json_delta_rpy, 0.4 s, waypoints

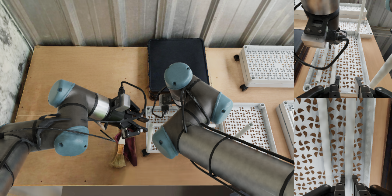R 470 -147 54, 3 -31 -95, 100 -8 5, 15. L 406 36 127, -5 -72 -69, -100 2 5, 31. Camera 120 52 878, 46 -3 -89, -3 -100 2

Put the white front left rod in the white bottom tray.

{"right": {"position": {"x": -8.7, "y": 1.3, "z": 23.0}, "rotation": {"roll": 0.8, "pitch": 0.5, "yaw": 0.4}, "grip": 0.30}, "left": {"position": {"x": -17.8, "y": 18.3, "z": 9.5}, "rotation": {"roll": -6.0, "pitch": -1.8, "yaw": 0.9}, "grip": 0.51}}
